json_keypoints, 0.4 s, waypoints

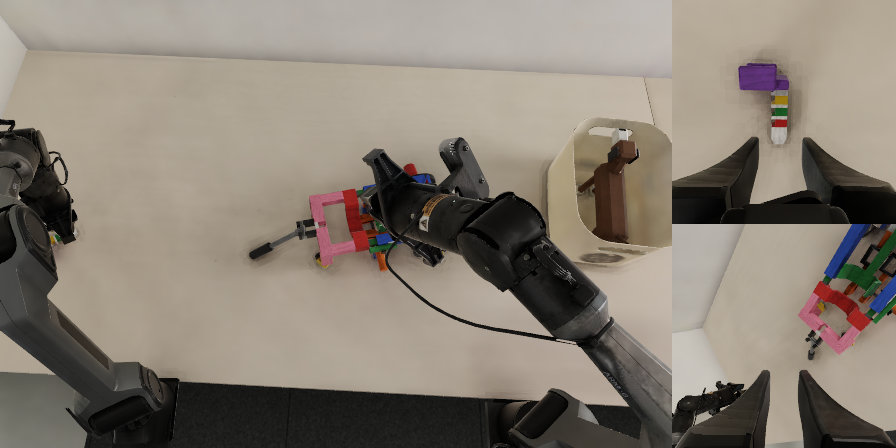R 260 -38 305, 47 47 -75, -52 -54 -66, 19. L 300 518 54, -14 19 -97, 80 60 0, 32. Camera -3 0 878, 37 2 -93, 6 -100 0
{"right": {"points": [203.9, -94.3, 394.6, 270.3, -27.8, 317.4, 249.8, -48.9, 291.6]}, "left": {"points": [316.6, 495.5, 170.7, 320.6, 533.9, 54.2, 279.4, 502.9, 54.0]}}

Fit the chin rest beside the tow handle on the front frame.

{"right": {"points": [203.9, -94.2, 394.9, 270.1, -27.9, 317.6, 250.0, -48.5, 292.2]}, "left": {"points": [313.6, 498.3, 161.1, 318.3, 537.2, 44.7, 276.0, 505.4, 44.4]}}
